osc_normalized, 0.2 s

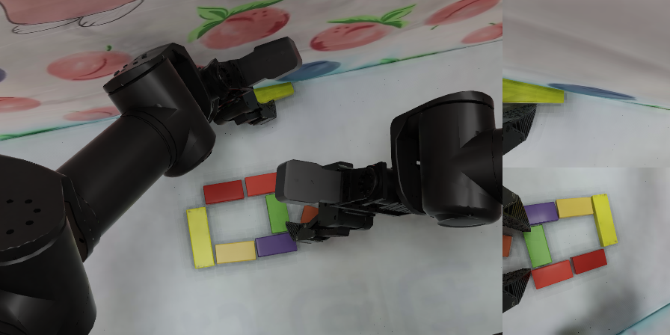R 291 -41 52, 13 43 -89, 96 -29 0, 47. L 488 -38 25, 23 -42 -88, -97 -21 -15, 45. Camera 177 45 1011, 19 -4 -98, -20 -98 0

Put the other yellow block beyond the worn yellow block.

[0.000, 0.000, 0.000, 0.000, 0.000, 0.000, -0.02, 0.003, 0.001, -0.012, -0.001, 0.009, 0.001, 1.00]
